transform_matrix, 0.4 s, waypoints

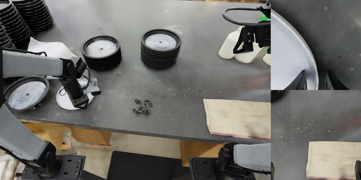R 280 -352 317, 47 -2 -88, -3 -100 1, 98. L 262 257 18, -2 1 -100, -82 -57 1, 26. Camera -68 -8 577, 60 2 -80, 2 -100 -2
right matrix: 0.883 -0.025 0.469 0.280 -0.020 -1.000 -0.017 -0.352 0.469 0.005 -0.883 0.317; gripper: 0.098
left matrix: 0.573 -0.820 -0.016 0.262 -0.820 -0.573 0.006 0.257 -0.014 0.010 -1.000 0.018; gripper: 0.026

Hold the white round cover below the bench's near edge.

left matrix: 0.580 -0.815 -0.019 0.261 -0.815 -0.580 0.006 0.257 -0.016 0.012 -1.000 0.017; gripper: 0.022
